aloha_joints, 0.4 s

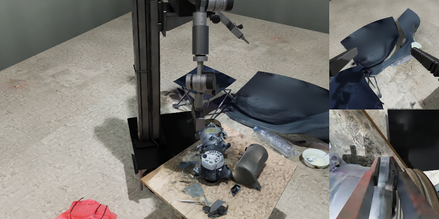R joints 85 -65 -147 -79 11 55 -119, 74 -279 66, 1 0 -100, 12 99 1, 15. L joints -78 -88 103 -100 17 43 -20, 586 399 285, 73 2 -68, 1 -100 -3, 92. Torso joints 666. Base. Camera -396 -1743 1281, 16 81 -56, 98 -20 0
[-1.364, -1.541, 1.800, -1.747, 0.298, 0.753, -0.351, 1.00, 1.488, -1.131, -2.565, -1.385, 0.190, 0.966, -2.078, 0.16, 0.666, 0.000, 0.000, 0.000]

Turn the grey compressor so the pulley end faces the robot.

[-1.364, -1.541, 1.800, -1.747, 0.298, 0.753, -0.351, 1.00, 1.503, -1.054, -2.606, -1.409, 0.238, 0.932, -2.331, 0.00, 0.666, 0.000, 0.000, 0.000]
